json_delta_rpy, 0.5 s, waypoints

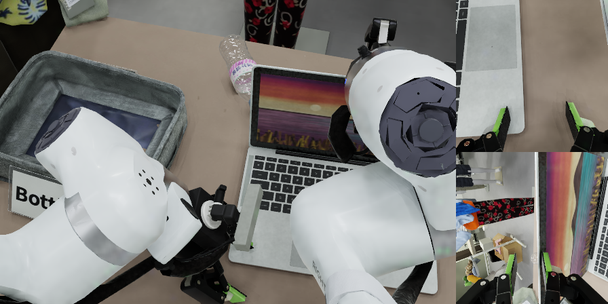R 558 1 229, 78 5 -62, -62 -4 -78, 38. L 332 111 17, 2 -63 -78, -100 -8 4, 77. Camera 27 58 747, 56 14 -81, 24 -97 0

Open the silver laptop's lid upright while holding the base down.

{"right": {"position": {"x": 6.5, "y": 0.2, "z": -2.0}, "rotation": {"roll": -0.1, "pitch": 0.0, "yaw": 0.0}}, "left": {"position": {"x": -1.1, "y": 0.9, "z": -5.9}, "rotation": {"roll": 0.6, "pitch": 0.3, "yaw": -0.2}, "grip": 0.86}}
